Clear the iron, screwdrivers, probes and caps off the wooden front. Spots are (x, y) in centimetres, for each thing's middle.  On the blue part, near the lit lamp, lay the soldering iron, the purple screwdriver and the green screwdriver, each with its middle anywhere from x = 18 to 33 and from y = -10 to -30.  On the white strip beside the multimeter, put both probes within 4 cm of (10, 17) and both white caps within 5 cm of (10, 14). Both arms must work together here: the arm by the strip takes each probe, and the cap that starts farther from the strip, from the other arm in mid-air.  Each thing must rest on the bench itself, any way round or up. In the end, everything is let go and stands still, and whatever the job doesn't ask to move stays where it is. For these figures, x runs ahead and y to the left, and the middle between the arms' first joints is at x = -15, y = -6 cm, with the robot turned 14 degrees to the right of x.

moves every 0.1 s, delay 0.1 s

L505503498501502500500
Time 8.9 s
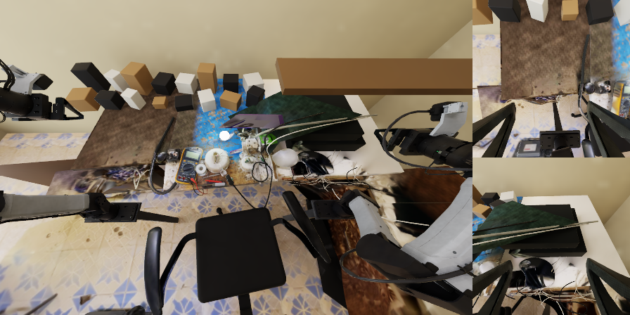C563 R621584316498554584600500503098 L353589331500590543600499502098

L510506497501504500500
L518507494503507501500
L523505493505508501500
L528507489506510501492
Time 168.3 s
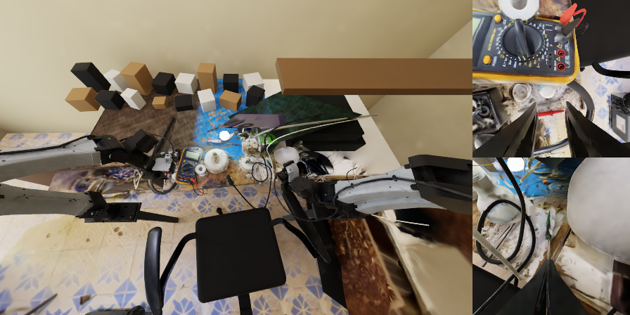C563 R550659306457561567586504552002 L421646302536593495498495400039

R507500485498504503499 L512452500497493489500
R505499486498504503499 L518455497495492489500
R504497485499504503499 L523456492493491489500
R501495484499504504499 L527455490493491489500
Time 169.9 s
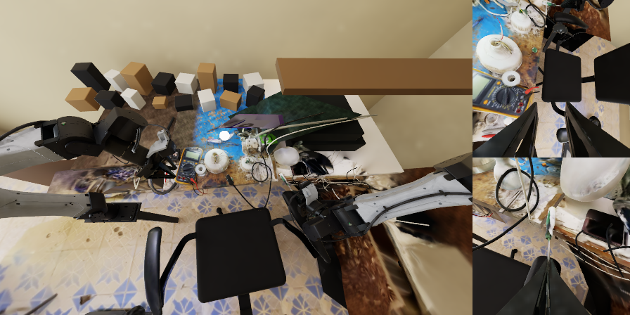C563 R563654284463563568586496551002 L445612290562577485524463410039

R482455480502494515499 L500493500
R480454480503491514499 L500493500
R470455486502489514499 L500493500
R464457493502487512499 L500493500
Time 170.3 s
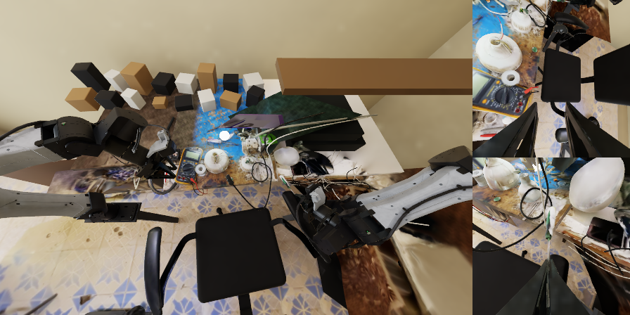C563 R561645278453560565582503557002 L445612290562577485525462411039

R463458496504485508499 L500493500
R463461501507482503499 L500493501
R462464502508480500499 L499493501
R463466503509479498499 L500493501
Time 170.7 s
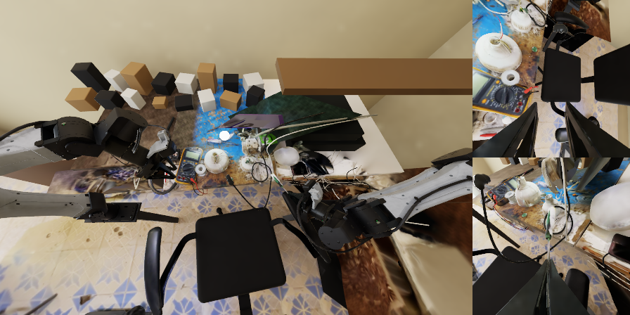C563 R548633279437553557573514567002 L445612290562577485525462411039

R461468502510477497499 L500492501
R457467500509476498499 L500492501
R458468499508476499499 L500492501
R457470498507476499499 L500492501
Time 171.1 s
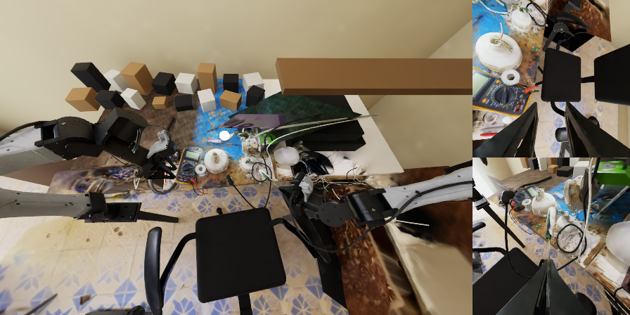C563 R538627282430550550562509578002 L445612290562577485525462411039

R456470498506476500499 L500492501
R455469497505476502499 L500493501
R454468496504476503499 L500496501
R452469496504475503499 L500498501
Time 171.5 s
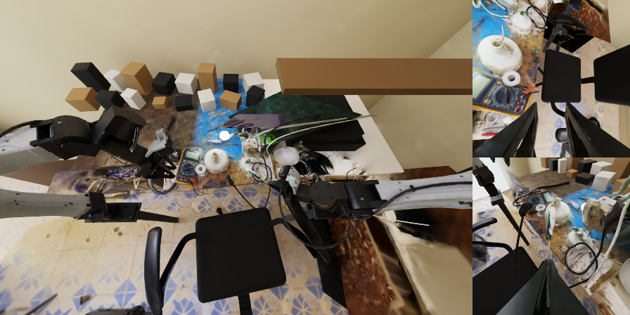C563 R527622285423550538546504589002 L445610290563576485525463410039

R453470496504476504499
R452472496503476504499
R451475496503476503499
R452476497503477503499
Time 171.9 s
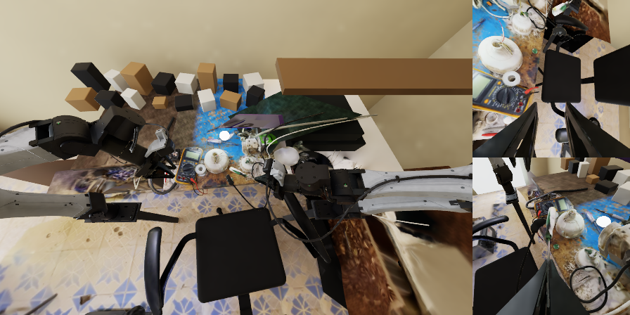C563 R514618287418551524529501596002 L445610290563576486524463410039

R452479497502477503499
R451481498502476502499
R456484497502478501499
R456486497502477502499
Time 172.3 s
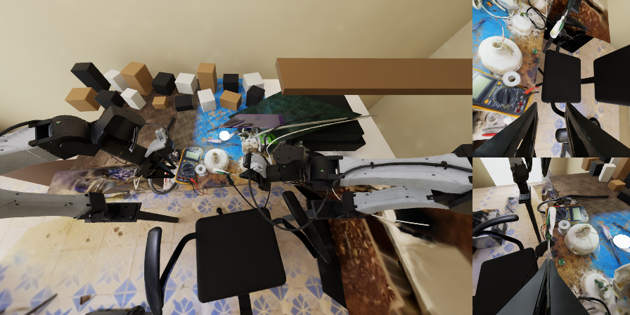C563 R499617290416554506508501600002 L445610290563576486524463410039

R454487498502477502499
R456487500502479503499
R457490500502479503499
R460491499502479503499
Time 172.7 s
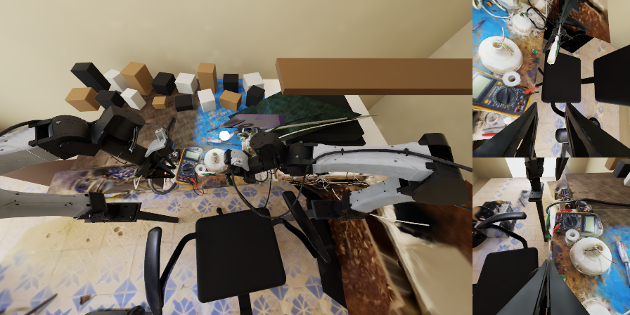C563 R488618292418557492491501600002 L445610290563576486524463410039

R462492500502481504499
R470492498502484504499
R474491498501486504499
R477490498501488504499
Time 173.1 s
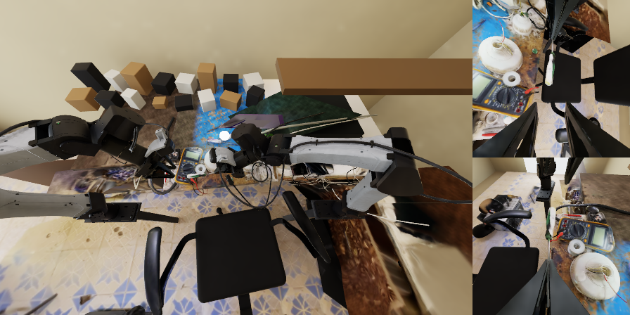C563 R478619293421558480476501597002 L445610290563576486524463410039

R479490499501490504499
R482492498501491504499
R483492498501492504499
R484493499501493504499
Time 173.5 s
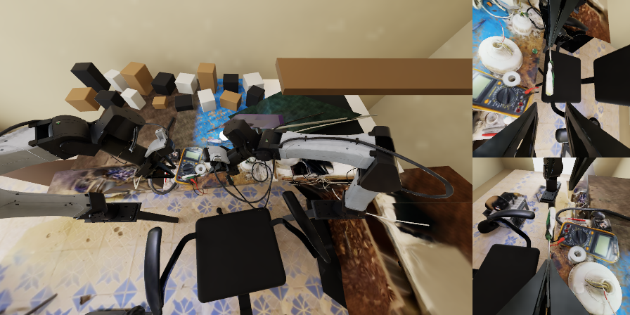C563 R473619294423558474468500595002 L445610290563576486524463410039

R485493500501493503499
R487493499500494503499
R489491498500495504499
R491490497500497504499
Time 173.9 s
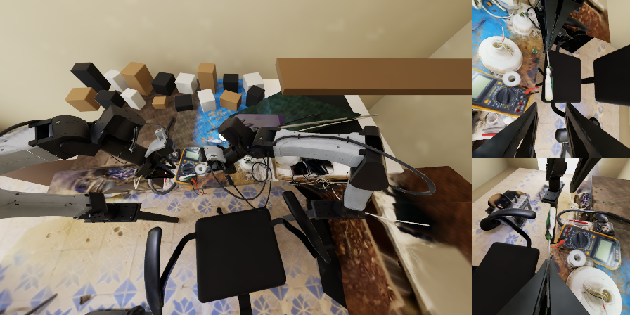C563 R471620294424559471464499593002 L445610290563576486524463410039

R492490497500497504499
R492491497500498503499
R492491497500498503499
R492491497500498503499
R493492497500498503499
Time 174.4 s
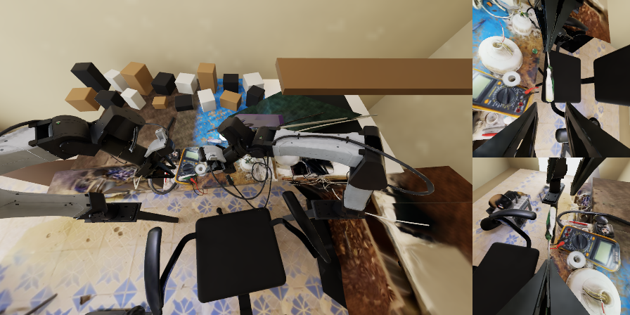C563 R471619294424558471463499593002 L445610290563576486524463410039

R493492497500498503499
R494494497500498503499
R494495497500498502499
R494495497500498502499
R495495497500498502499
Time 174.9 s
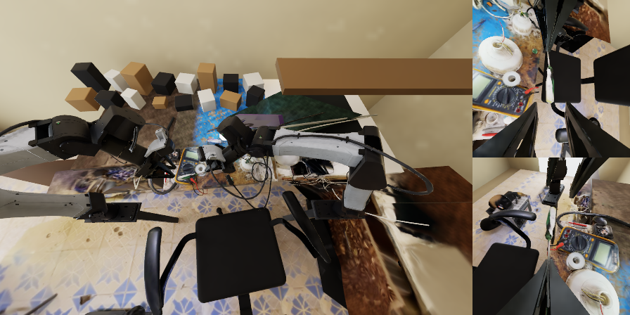C563 R470619295424558471463498593002 L445610290563576486524463410039

R495496496
R496496496
R496496496
R496496496
R496496496
R496496496
R496497497
R497498497
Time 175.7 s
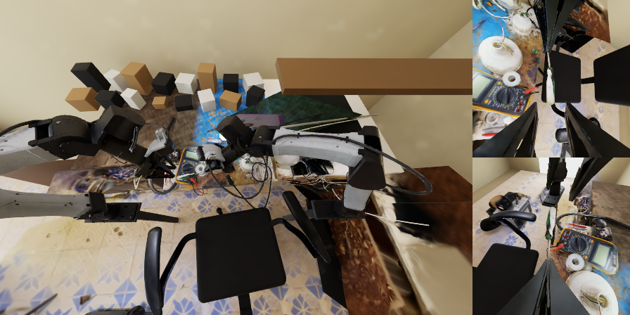C563 R469618295423557470463498593002 L445610290563576486524463410039

R498499498
R498499499
R499499499
hold
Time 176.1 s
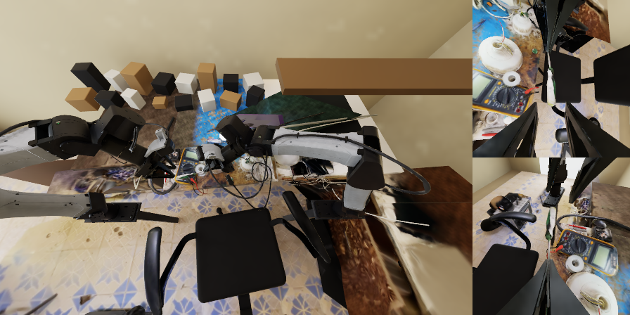C563 R469617295423556470462498593002 L445610290563576486524463410039

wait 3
L502512498499499503500
L504521496499498505500
L504525496499498506500
L505530494497498507500
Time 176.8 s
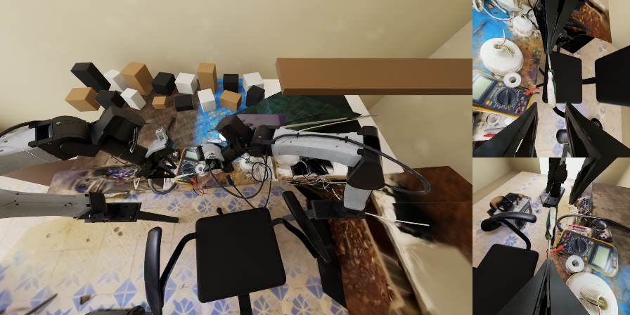C563 R469617294423556470462498592002 L446610290563577487524465410039

L506532494496498508500
L504529495496498507500
L503527495496498506500
L502526495497498505500
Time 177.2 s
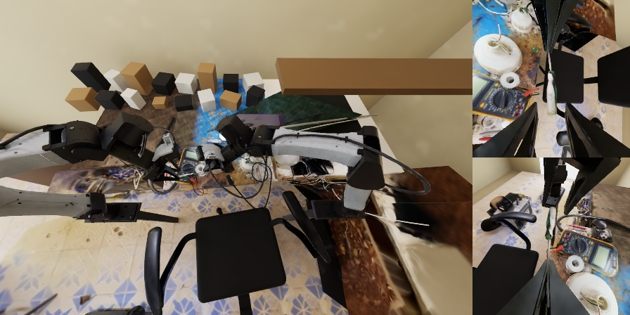C563 R469617294423556470462498592002 L448614289561578487526465410039

L502526494497499504500
L502518495496499503500
L503509496496500501500
L503508496497500501500
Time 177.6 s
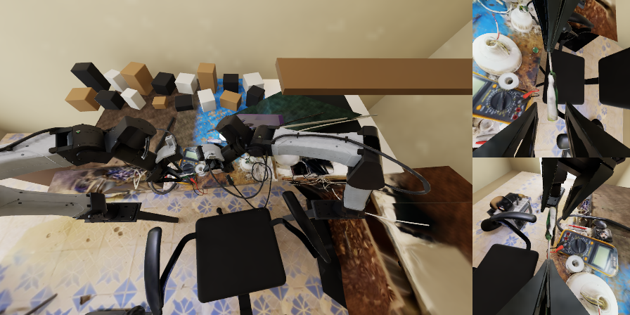C563 R469617294423556470462498592002 L449616289561578488527465410039

L503508496497500501500
L503508496497500501500
L503508496497500501500
L503508496497500501500
L503508496497501501500
L501509496497501502500
L500508497497500502500
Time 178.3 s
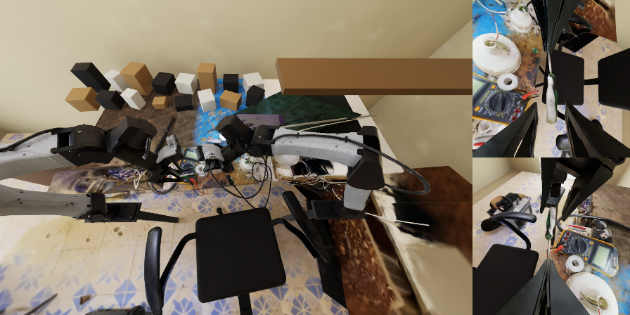C563 R469617294423556470462498592002 L450616289561578487527465410039

L500506497
L500505497
L500505497
L500505497
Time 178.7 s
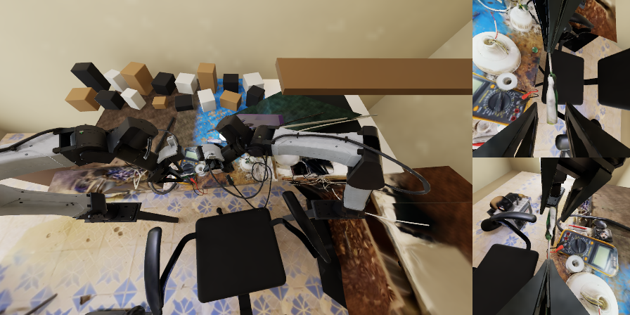C563 R469617294423556470462498592002 L450617289561578487527464411039

L500505497
L500505497
L499505498
L499504498
L499503498
